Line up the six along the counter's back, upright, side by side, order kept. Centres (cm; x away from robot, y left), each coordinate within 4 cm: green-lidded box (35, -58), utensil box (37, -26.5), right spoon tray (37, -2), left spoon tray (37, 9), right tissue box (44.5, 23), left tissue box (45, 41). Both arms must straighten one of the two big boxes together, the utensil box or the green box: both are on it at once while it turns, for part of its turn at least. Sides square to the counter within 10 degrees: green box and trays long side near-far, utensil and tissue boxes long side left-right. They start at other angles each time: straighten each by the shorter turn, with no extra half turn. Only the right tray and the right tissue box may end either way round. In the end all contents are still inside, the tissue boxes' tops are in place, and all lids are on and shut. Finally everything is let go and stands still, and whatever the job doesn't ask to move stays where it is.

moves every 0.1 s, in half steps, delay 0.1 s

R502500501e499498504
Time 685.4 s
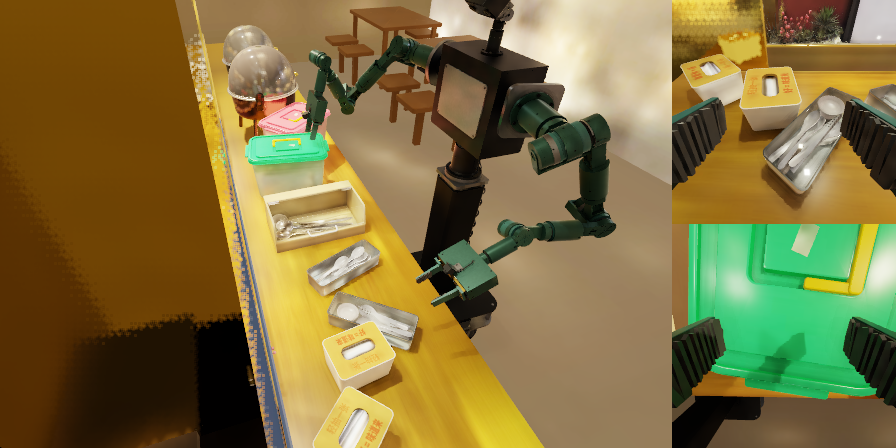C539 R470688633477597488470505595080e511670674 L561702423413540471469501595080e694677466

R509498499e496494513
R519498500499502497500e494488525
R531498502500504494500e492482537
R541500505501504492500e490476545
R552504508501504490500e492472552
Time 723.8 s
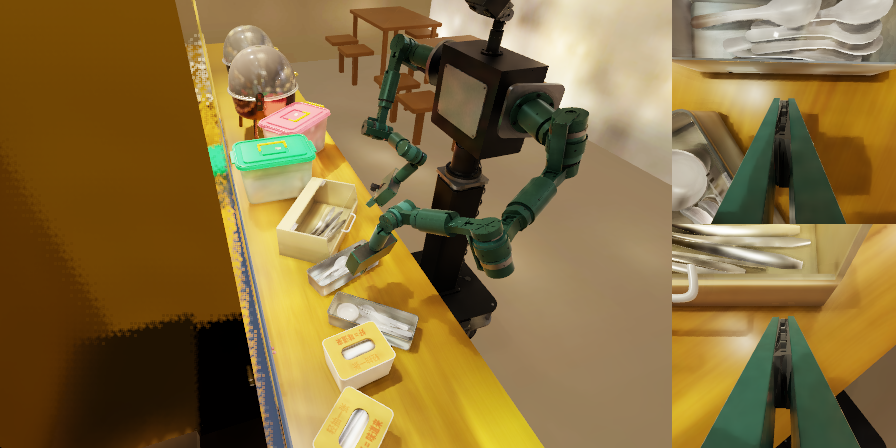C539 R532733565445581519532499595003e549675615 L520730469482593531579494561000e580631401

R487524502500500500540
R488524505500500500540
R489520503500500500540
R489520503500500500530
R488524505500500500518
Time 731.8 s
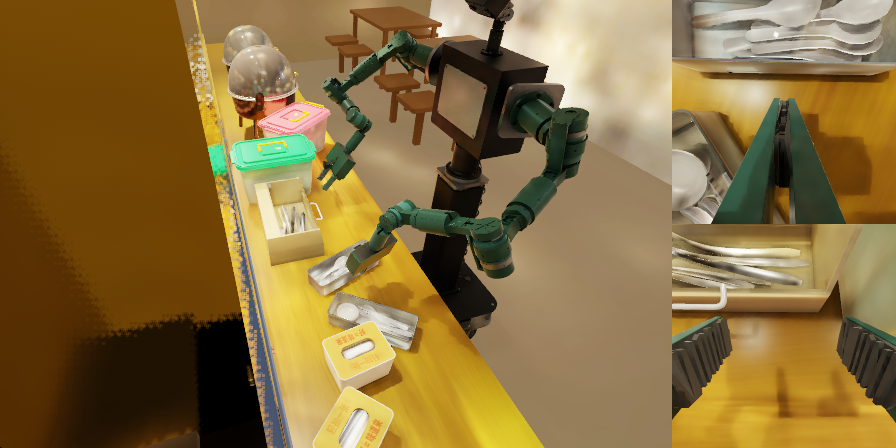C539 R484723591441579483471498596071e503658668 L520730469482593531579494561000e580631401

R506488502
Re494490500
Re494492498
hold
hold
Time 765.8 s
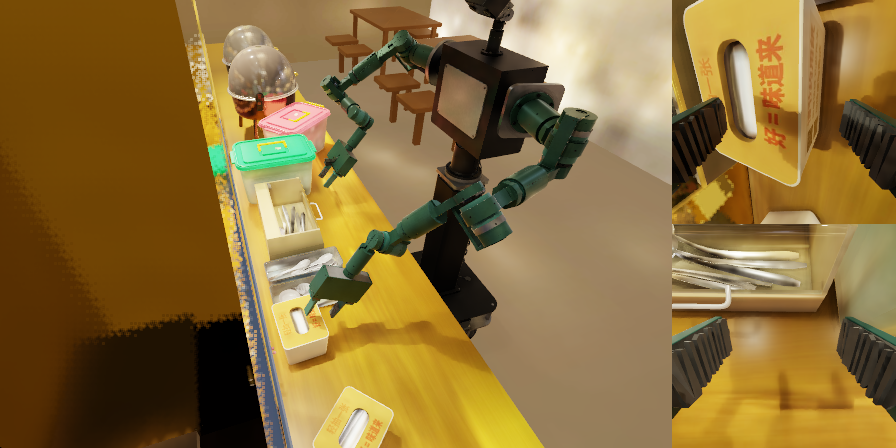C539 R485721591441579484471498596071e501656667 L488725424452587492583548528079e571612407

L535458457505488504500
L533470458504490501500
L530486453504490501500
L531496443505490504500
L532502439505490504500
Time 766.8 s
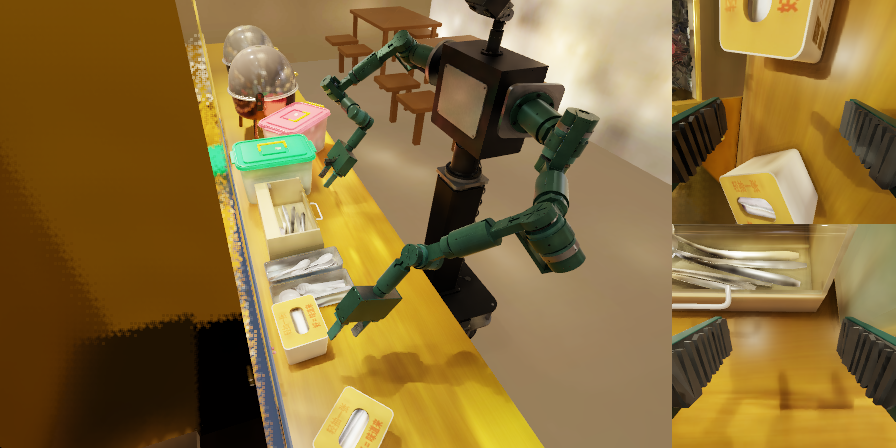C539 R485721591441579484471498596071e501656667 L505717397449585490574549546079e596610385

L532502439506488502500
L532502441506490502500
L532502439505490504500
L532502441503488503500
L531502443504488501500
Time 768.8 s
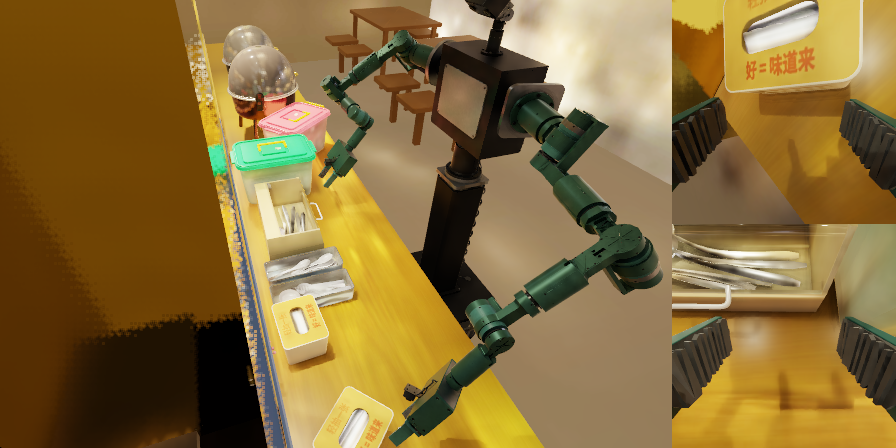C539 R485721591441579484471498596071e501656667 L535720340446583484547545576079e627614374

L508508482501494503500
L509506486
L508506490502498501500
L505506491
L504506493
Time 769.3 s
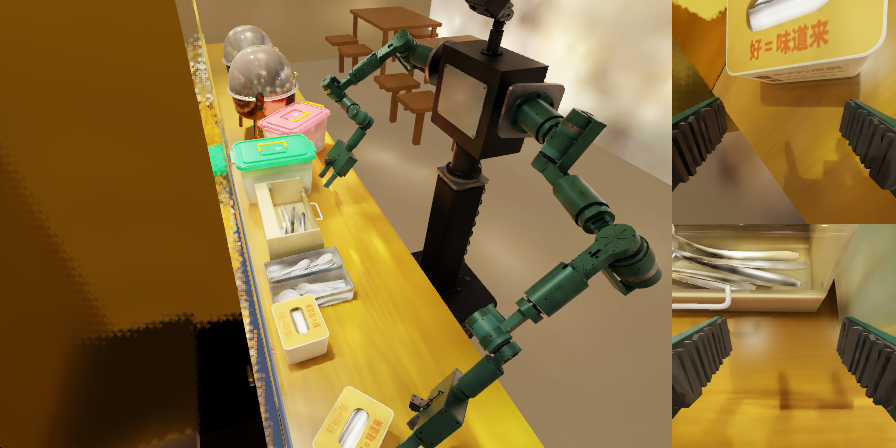C539 R485721591441579484471498596071e501656667 L538722335446582483544545578079e626614374

L504504493502498501500
L504504493
L504506493500496500500
L504504495
hold
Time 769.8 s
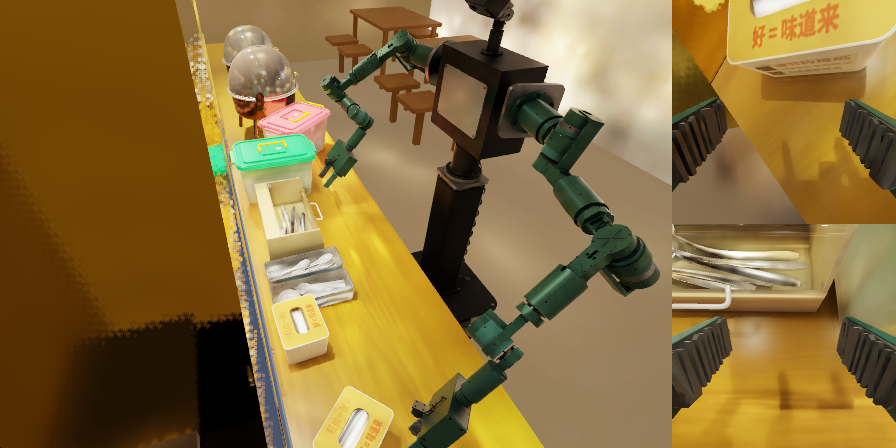C539 R485721591441579484471498596071e501656667 L539723333446582483542544580079e624615375

hold
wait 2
L491524508502502501492
L483546513502502501492
L485562520
L488564517
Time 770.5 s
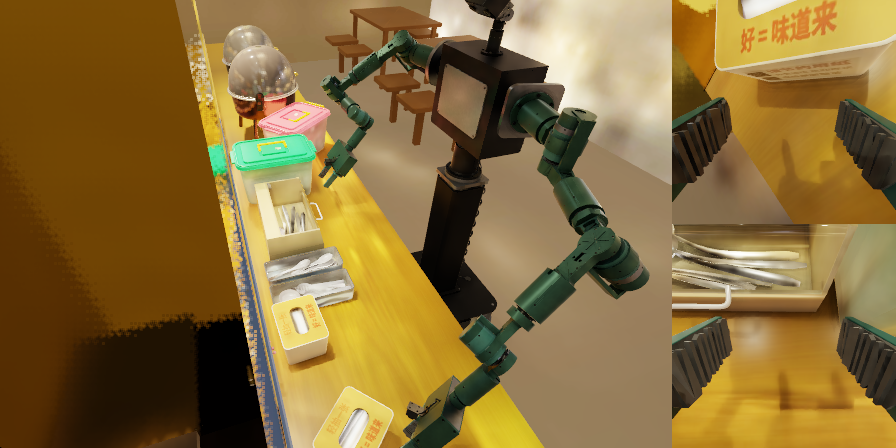C539 R485721591441579484471498596071e501656667 L536728335445582484543544579073e620618376

L486560517
L486554517
L487540515
L485528514503500499500e494538513
L481512513e498524508
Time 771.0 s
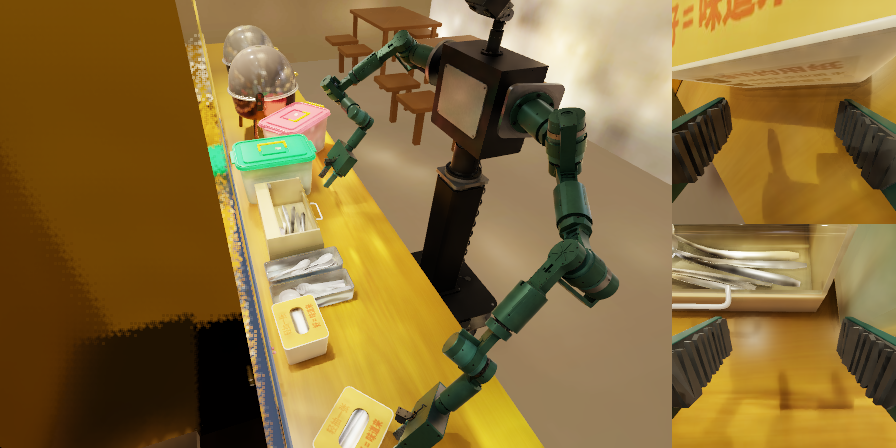C539 R485721591441579484471498596071e501656667 L531741338445582484542544580072e612629380

L487508515
L484498516502494501500
L484496518505488504500
L481494521506486506500
L482496522507484504500
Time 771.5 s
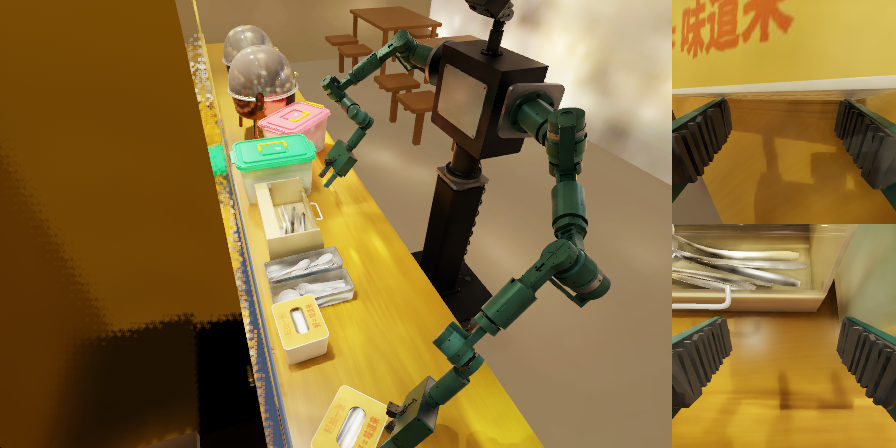C539 R485721591441579484471498596071e501656667 L527742343446582483537541583072e609629382

L475496525508482507500
L470496528510480508500e468484508
L476498524510482508500
L475496519508484507500
L480498515507488504500
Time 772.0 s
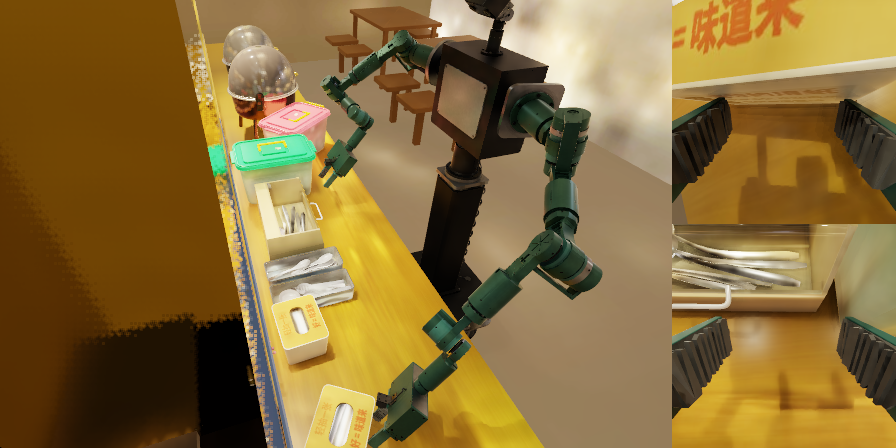C539 R485721591441579484471498596071e501656667 L522741349444580480519536591072e603625383

L484498512505490504500
L508490502501494503500
L528480499
L533456494
L530434493
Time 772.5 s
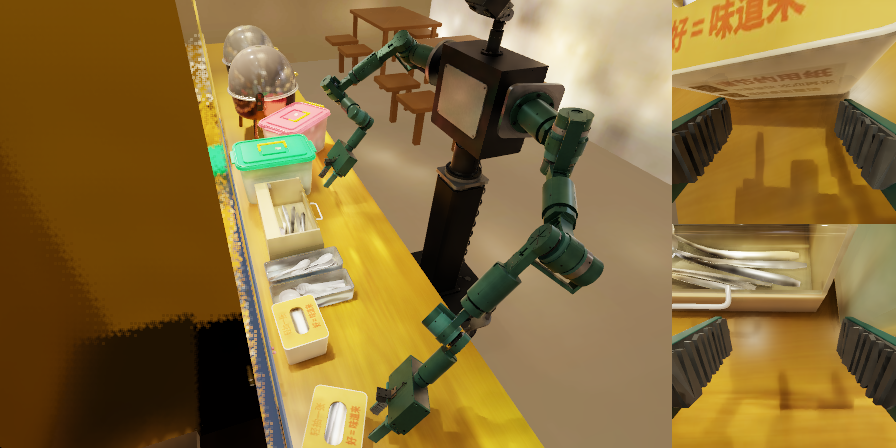C539 R485721591441579484471498596071e501656667 L523738351443580479514534593072e601620383

L521430492497506501500e516424484
L519436494494512498500e519436487
L506454496486526498500
L500474500486528498500
L504484499485530495500
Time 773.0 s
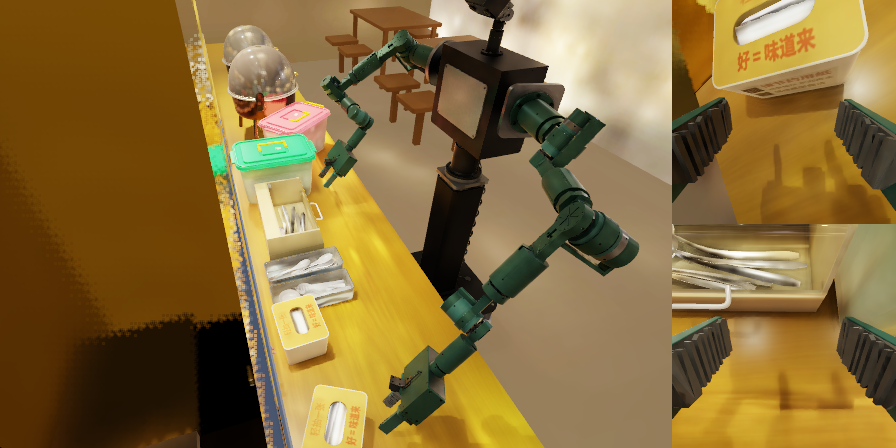C539 R485721591441579484471498596071e501656667 L529724349442579481526539588072e607605378

L504484499484530497500
L503484499484530497500
L501484498485530495500
L494488500485530495500
L487492500484532497500
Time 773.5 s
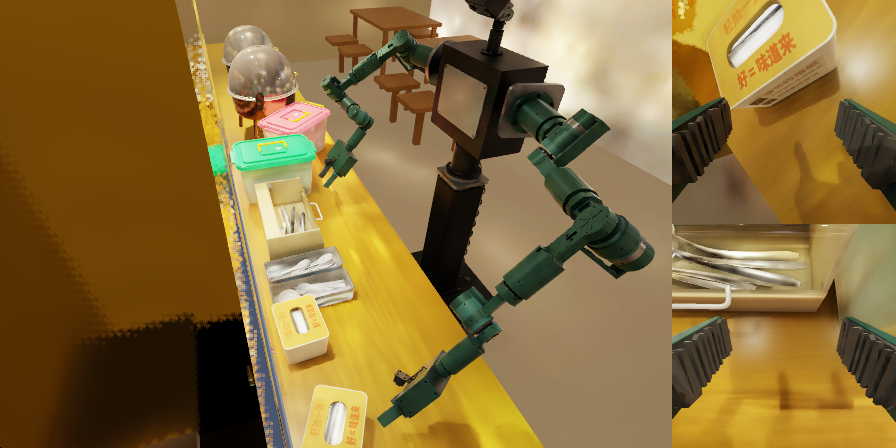C539 R485721591441579484471498596071e501656667 L529720350441580487552549570072e615606376

L488496498484530497500
L487496500485530495500
L491500501485530495500
L489500501485530495500
L491502501485530493500
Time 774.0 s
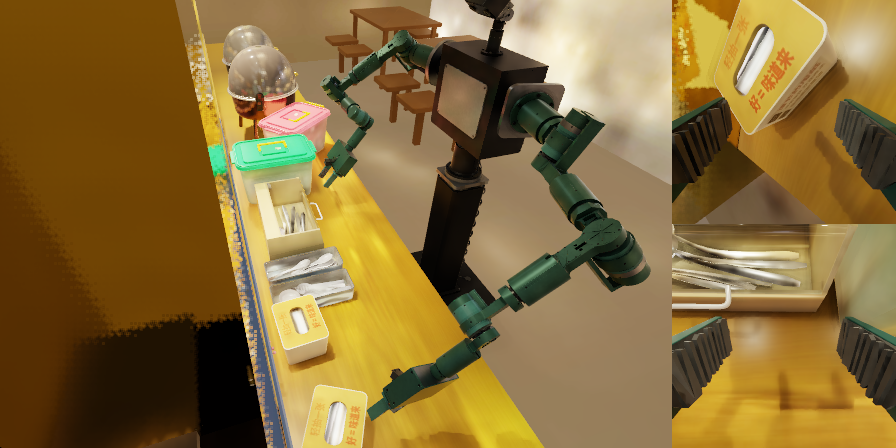C539 R485721591441579484471498596071e501656667 L525719349441580492571556542072e619612375

L489500503485530495500
L489500503485530495500
L487498502485530495500
L487498502485526495500
L489498501489522496500
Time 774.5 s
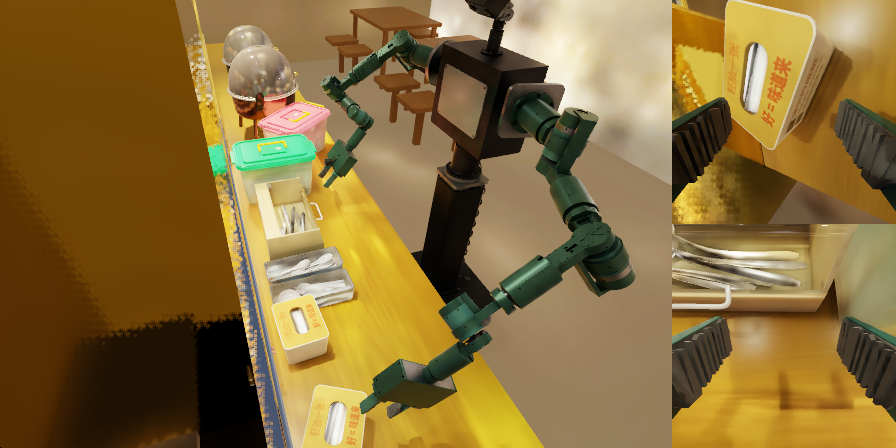C539 R485721591441579484471498596071e501656667 L522718349443582497581557512072e616615377

L491498501490520497500
L493500502490518497500
L491498501490518497500
L492498499490518497500
L494498500494512498500
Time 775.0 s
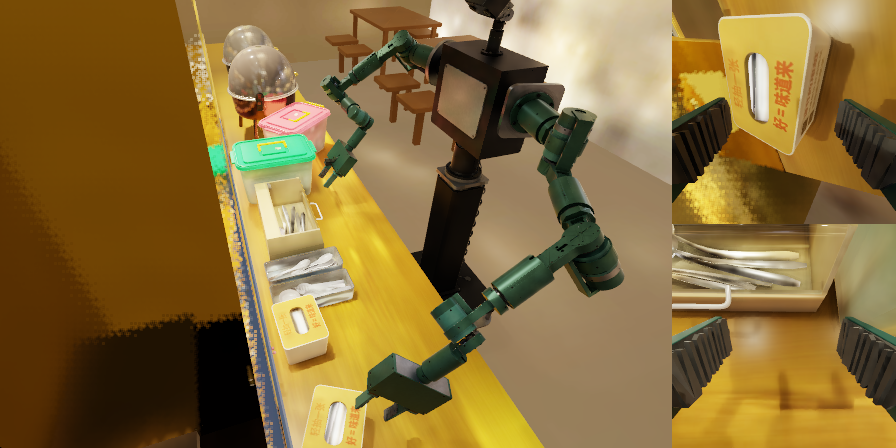C539 R485721591441579484471498596071e501656667 L519717349445584499583554490072e613616378

hold
hold
hold
hold
L490524499498500499508
L480548496498500499508
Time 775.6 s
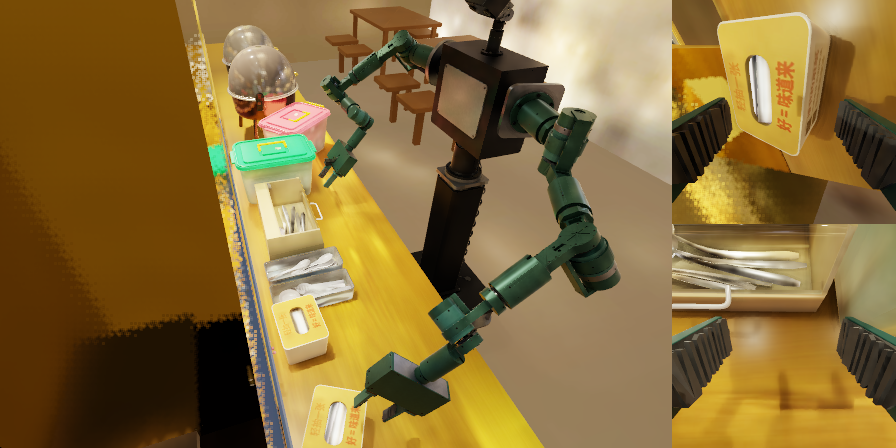C539 R485721591441579484471498596071e501656667 L519718349446584499583554486074e611617379

L485536501
L487528500
L485534499e484546516
L487534502e491548516
L493532502
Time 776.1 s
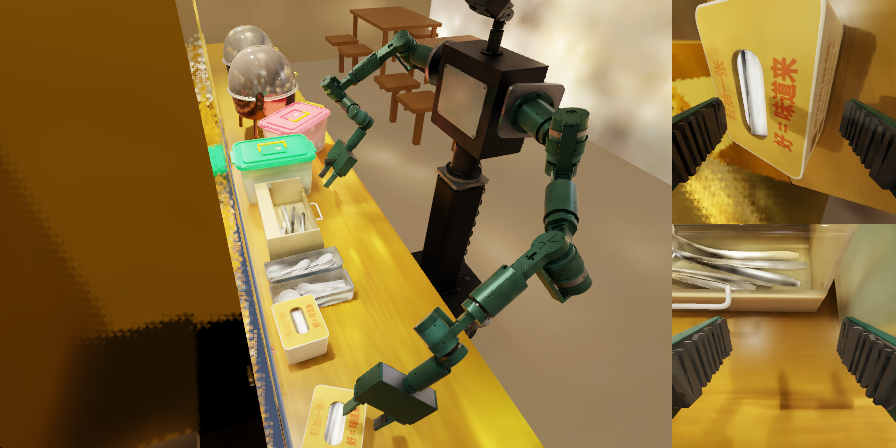C539 R485721591441579484471498596071e501656667 L514727349445584499583554486080e604626383

L493524502
L493518502499500502500
L493514502
L497506501
L497504501e503518505
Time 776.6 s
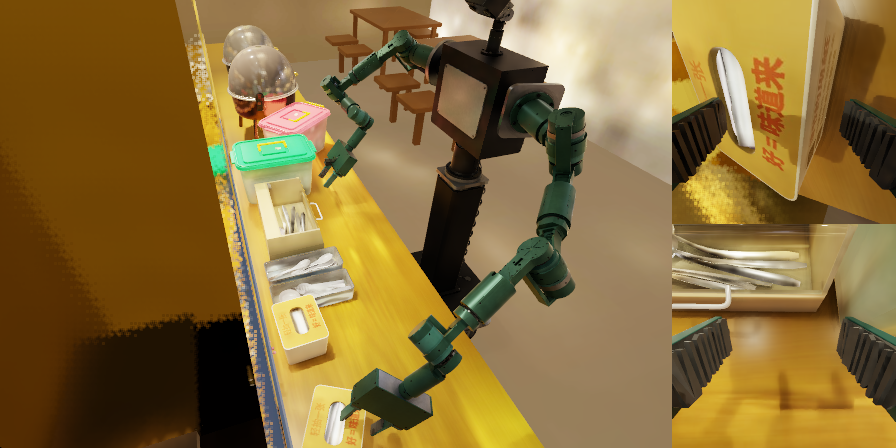C539 R485721591441579484471498596071e501656667 L512732348445583498583554486080e601633387

L494506500e501524509
L497512501
L497512501
L496510501
L497506503
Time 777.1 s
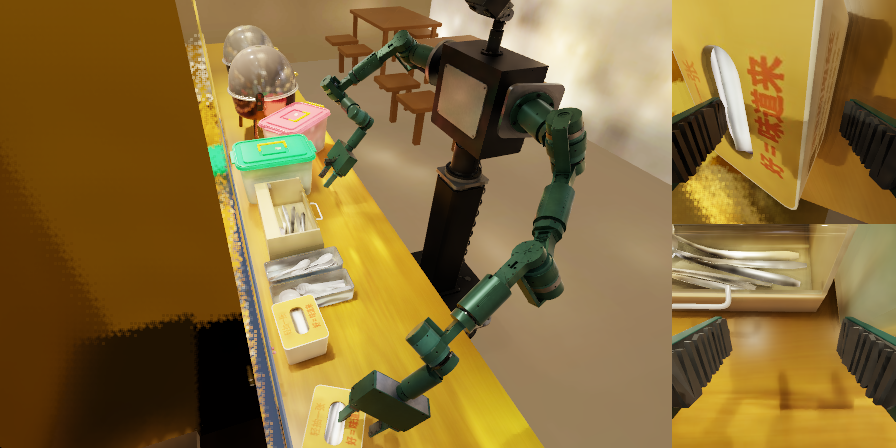C539 R485721591441579484471498596071e501656667 L511734348445583498583554485080e600637389

hold
hold
hold
L500498500500498500495
L500498500501498498495
L500498500501500498490
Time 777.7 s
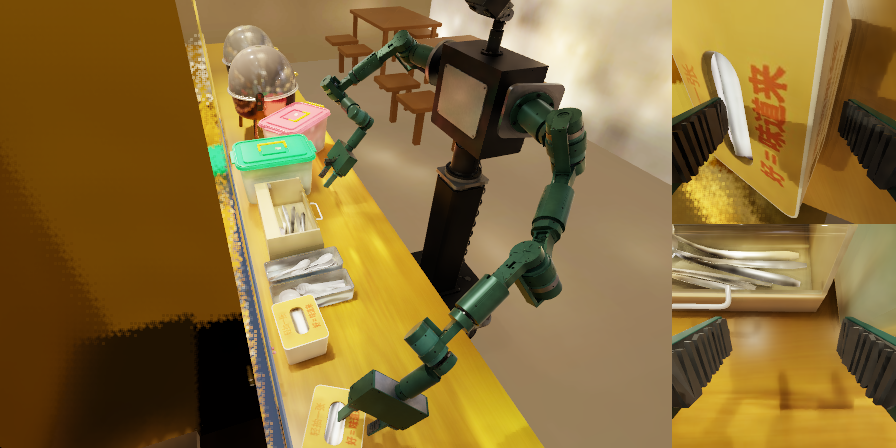C539 R485721591441579484471498596071e501656667 L510734349445584498583554487077e599637389

L500500500500500500490
L499500502500500500490
L500500500500498500490
L500500500500500500490
L501500498500500500490
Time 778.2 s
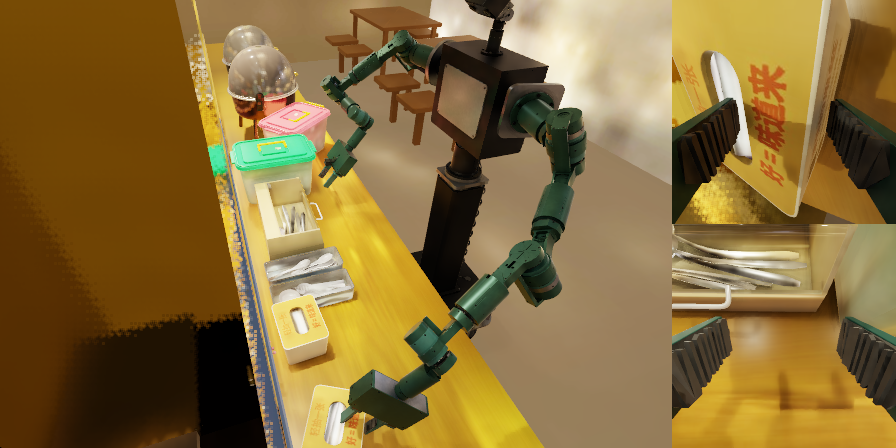C539 R485721591441579484471498596071e501656667 L511734349445584498583554486059e599637389

L493498515500494500490
L484498529500490500491
L479496539500486500495
L474496548500482500495
L471498556497482501495
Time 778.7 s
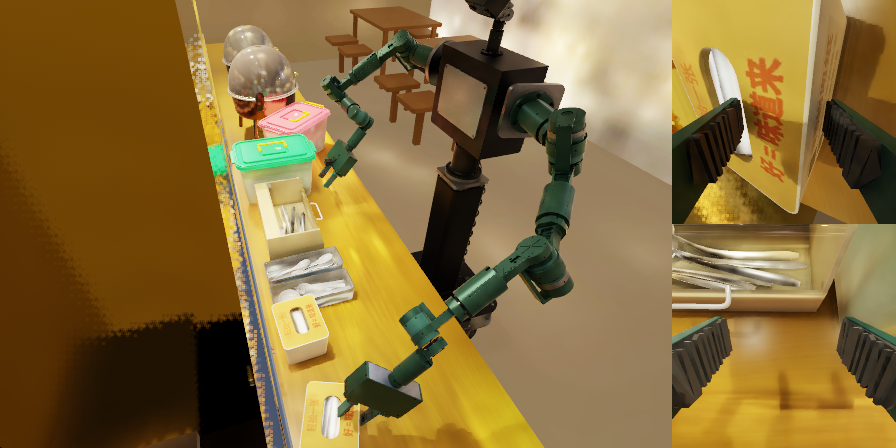C539 R485721591441579484471498596071e501656667 L507734355446584492584554495055e599631387

L466492554497480503505
L464492558499484502500e398426555
L500500500500500500500
L500500500500500500500
L516520507
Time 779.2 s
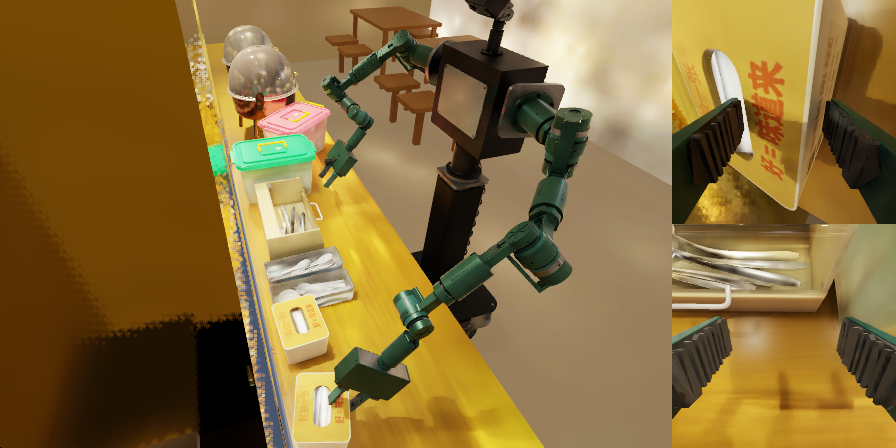C539 R485721591441579484471498596071e501656667 L503733360445583488583555502055e593624388

L507504498
L511504493
L511504493
L508506501
L506506500501500498526
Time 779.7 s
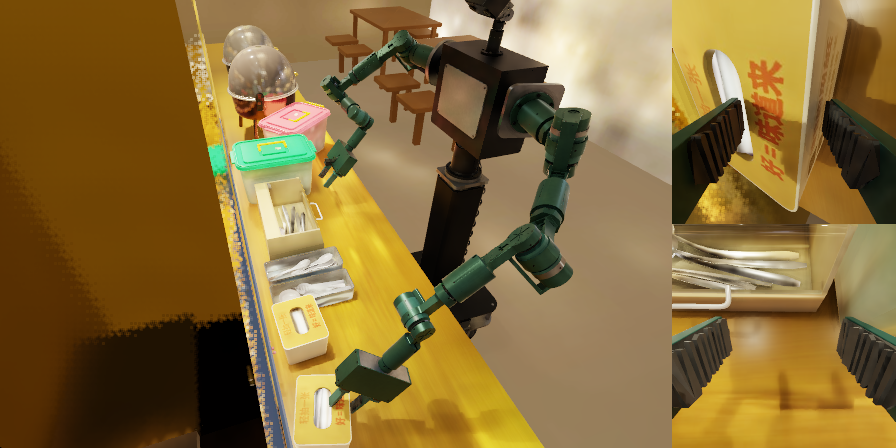C539 R485721591441579484471498596071e501656667 L503733360445583488583556501055e594625388

L506506500501500498526
L504504501501500498517
L502500501500500500506
hold
hold
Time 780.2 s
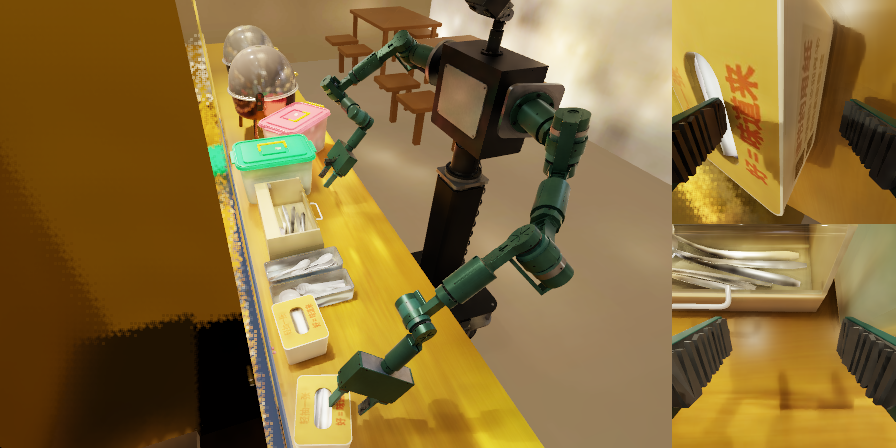C539 R485721591441579484471498596071e501656667 L505735360447584489584553502079e594625388

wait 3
L508488502
L516476503
L518458502
L520450504
L522434505
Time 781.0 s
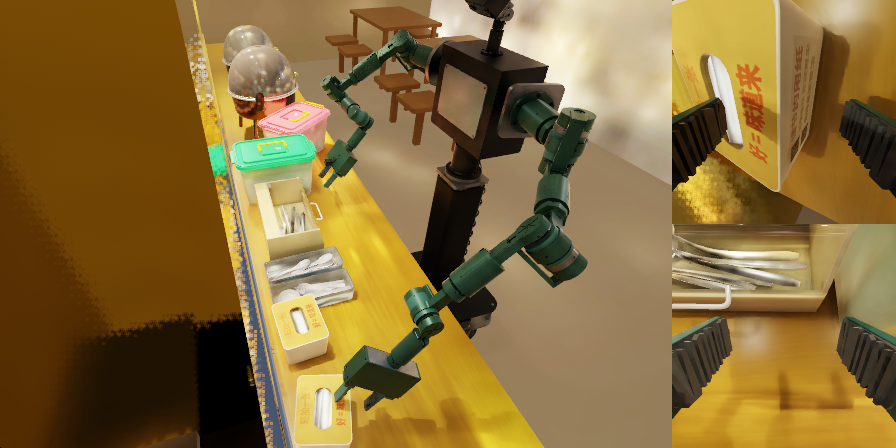C539 R485721591441579484471498596071e501656667 L509730361448584489585553502079e595616386

L528426503
L513452500
L497482501
hold
hold
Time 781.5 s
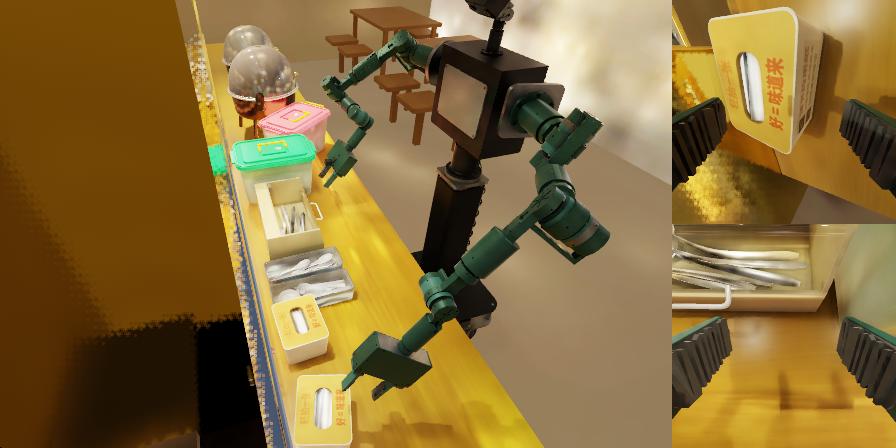C539 R485721591441579484471498596071e501656667 L513719361447584489584554502079e596602384

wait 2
L486518491504502499500
L471536486506504500500
L481524487
L497536495507500498500
L483530494506504500500
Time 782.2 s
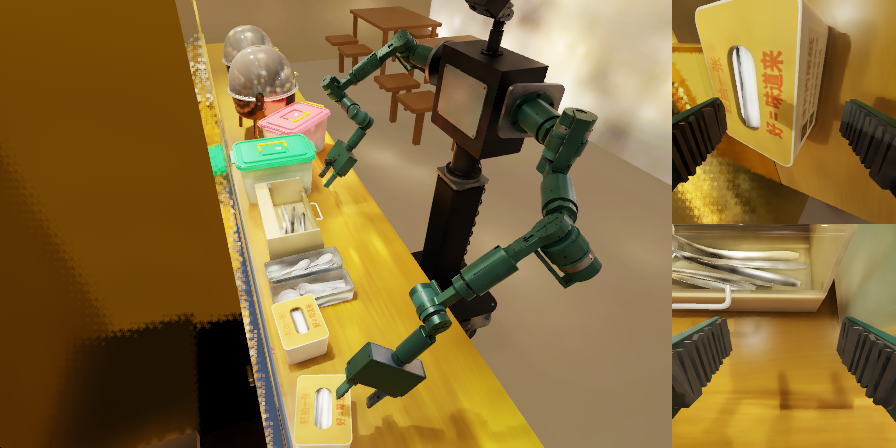C539 R485721591441579484471498596071e501656667 L509724359446584492584554501079e600616383

L480526498506502500500
L492528499
L491520503503502499500
L493516502
L496514501
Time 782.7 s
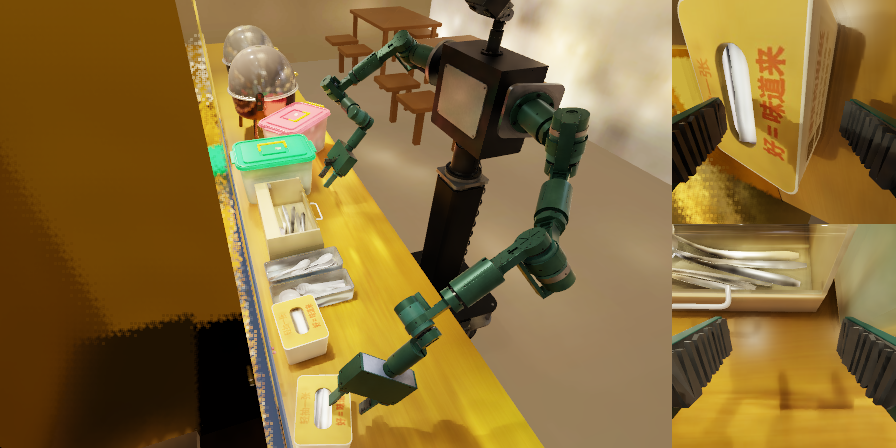C539 R485721591441579484471498596071e501656667 L505730358447585496585553501079e597626387

L496512501
L496510501
L495508503
L496508501
L496508501
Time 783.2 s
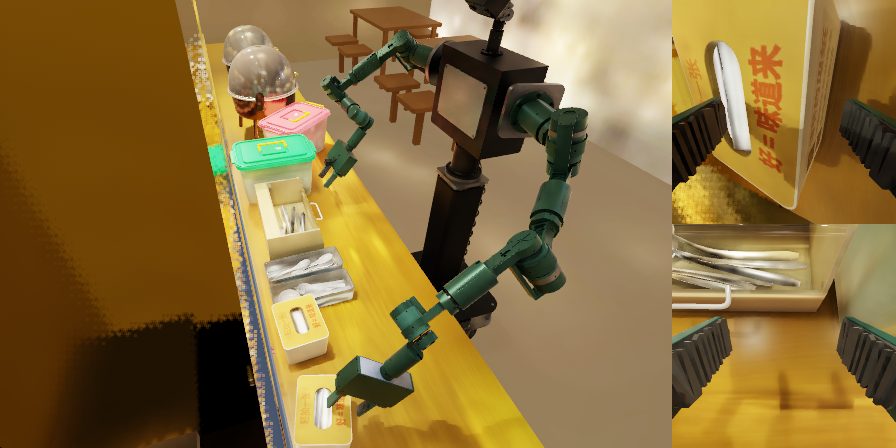C539 R485721591441579484471498596071e501656667 L504733358447585497585553502079e595630389

L497504501
hold
hold
hold
L497502497502500501495
L495502496502500501495
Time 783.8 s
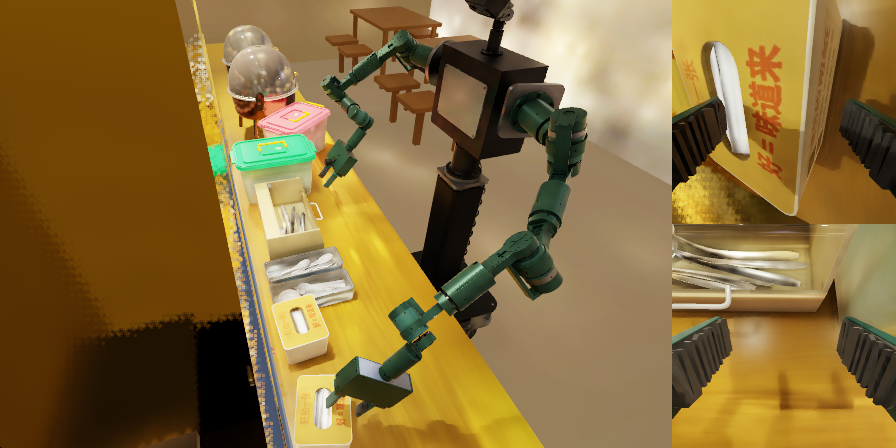C539 R485721591441579484471498596071e501656667 L503733358447585497585553502078e595631390

L498502499502500501490
L500502500500500500490
L500502500500500500490
L501500498500500500490
L500500500500500500490
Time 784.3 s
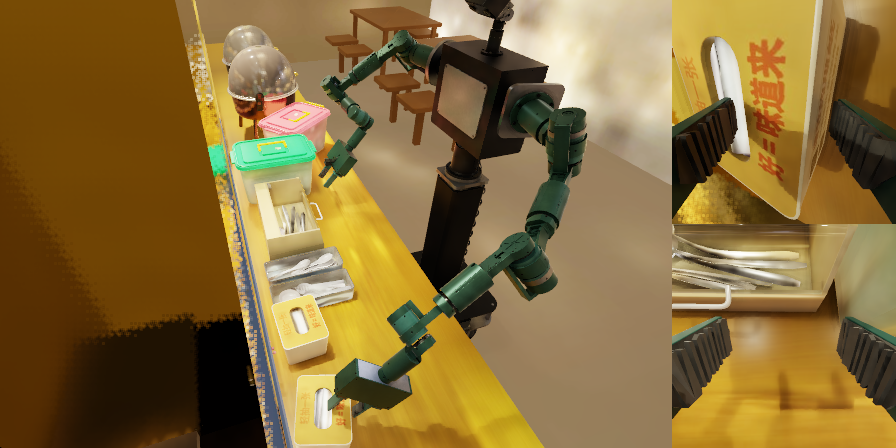C539 R485721591441579484471498596071e501656667 L503734358447585498585553502063e594633391

L500500500500500500490
L495500515500494500490
L490498530500488500492
L483496545499486502495
L478496554499484502495
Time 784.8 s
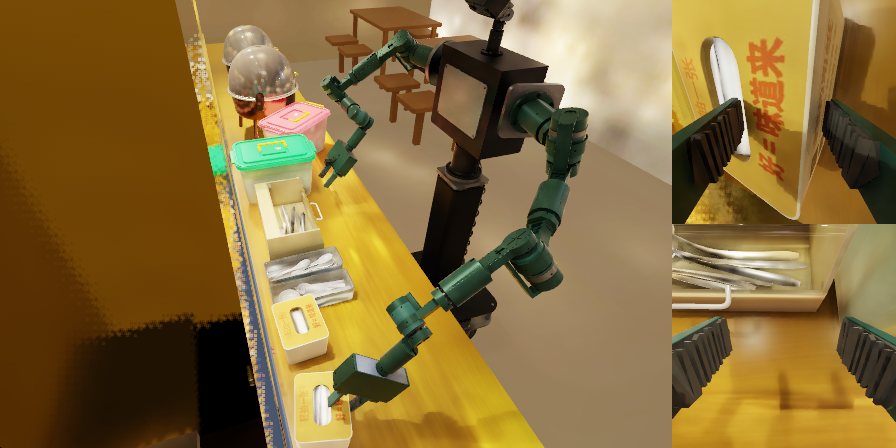C539 R485721591441579484471498596071e501656667 L502734361447584494584554508055e592628391

L474492553497482501505
L476490547497486501500
L479492544500490500500e432456554
L488498523500494500500
L492498518500494500500
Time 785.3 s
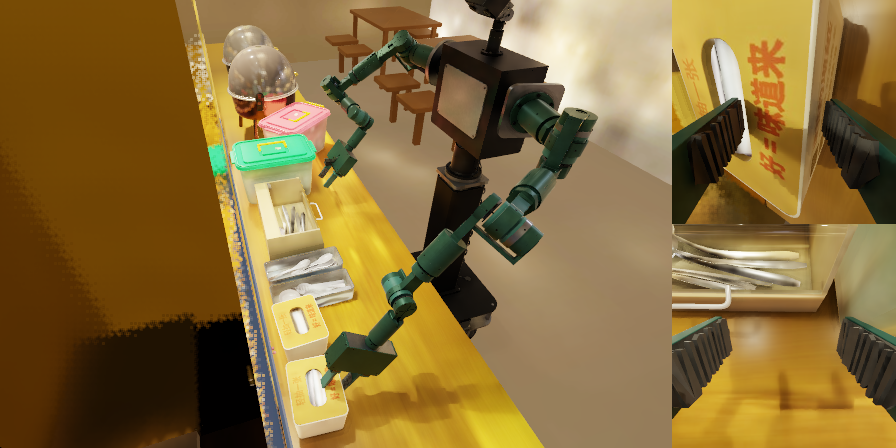C539 R485721591441579484471498596071e501656667 L497733373448584486582554519054e577614400

L493500521500492500500
L491498522500494500500
L492498518500496500500
L494500513
L494500511500496500500
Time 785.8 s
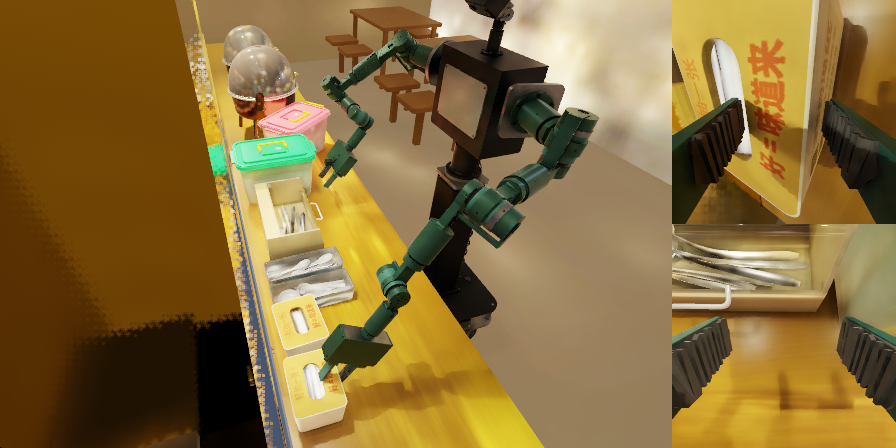C539 R485721591441579484471498596071e501656667 L496733378449584483581554523054e570611407

L495500509
L497500510500496500500
L497500510
L495500509
L496500505
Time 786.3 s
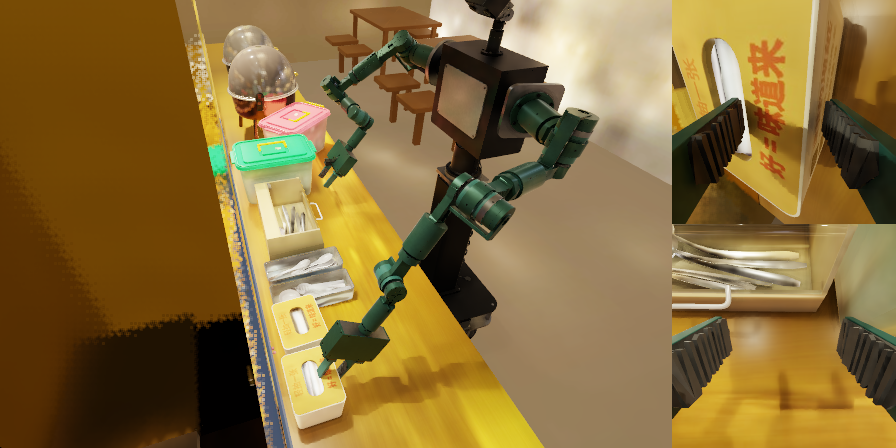C539 R485721591441579484471498596071e501656667 L495733380450584482580554526054e567610411

Le492498510
Le493498508
hold
hold
hold
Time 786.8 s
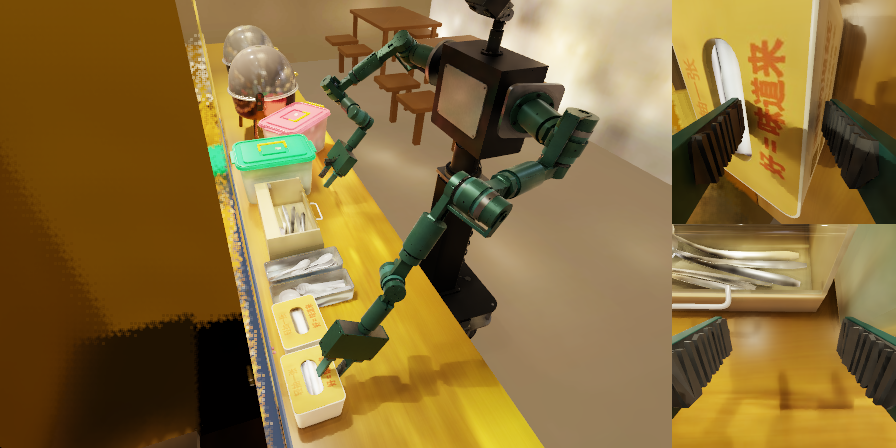C539 R485721591441579484471498596071e501656667 L495733381449584482580554527054e566610413

L500500500500500500526
L502500501500500500526
L500500500500500500518
L500500500500500500507
hold
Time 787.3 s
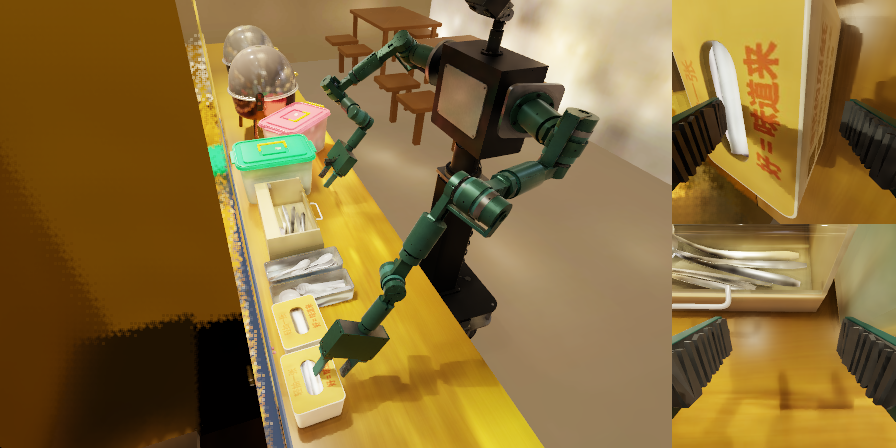C539 R485721591441579484471498596071e501656667 L495734381450585482580553527080e566609413

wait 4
L510484503
L519468506
L522446509
L528430511
L534420513
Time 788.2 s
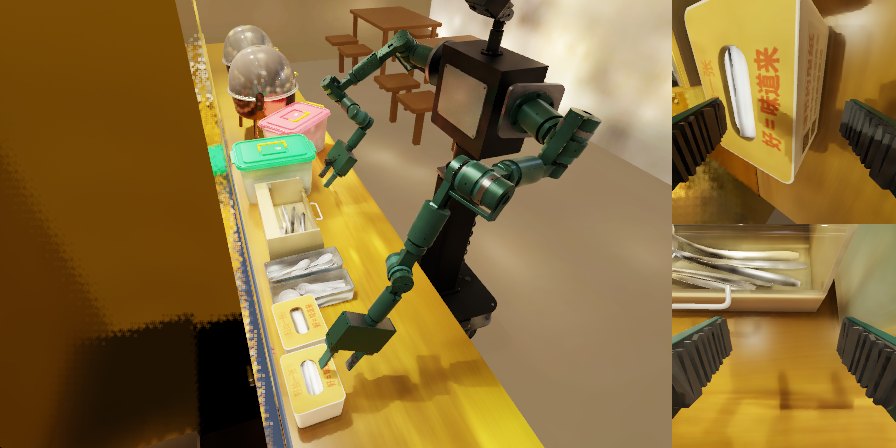C539 R485721591441579484471498596071e501656667 L500725383450585482580553527080e565599414

L542414514
L548414515
L551420517
L527454509e509452518
L501486503e498488512
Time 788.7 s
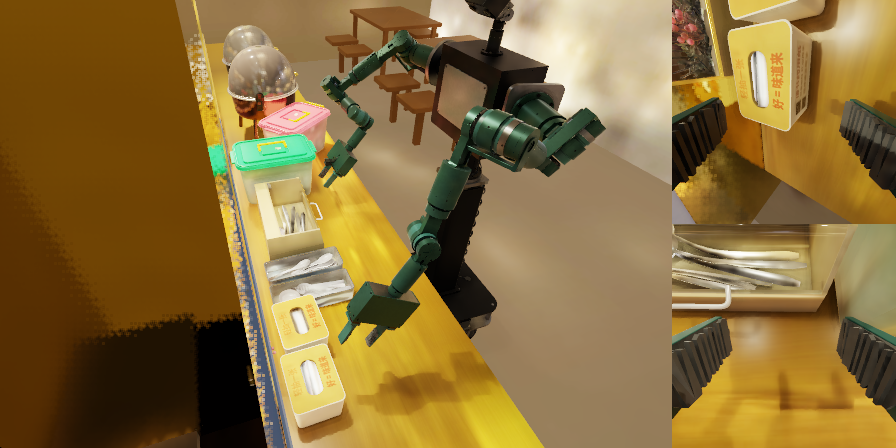C539 R485721591441579484471498596071e501656667 L512705387450585482580553527080e569577417

hold
hold
hold
hold
hold
